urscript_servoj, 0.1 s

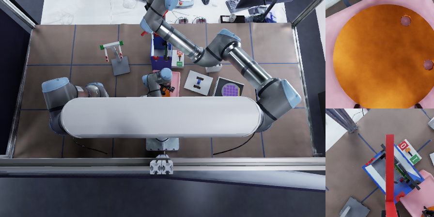R joints 58 3 61 -126 126 84, 648 33 535, -1 0 -100, -68 -73 1, 14. L joints -21 -143 -91 -80 -104 138, 344 -32 107, 0 0 -100, 52 85 0, 74. Camera -141 -15 1607, 21 1 -98, -1 -100 -1
servoj([1.0137, 0.0469, 1.0634, -2.2069, 2.1934, 1.4624]) # right
rq_move(215) # right
servoj([-0.3728, -2.4907, -1.5942, -1.3927, -1.8235, 2.4000]) # left
rq_move(40) # left

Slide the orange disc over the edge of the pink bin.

rq_move(255) # right
servoj([-0.3615, -2.4841, -1.6115, -1.3841, -1.8154, 2.4376]) # left
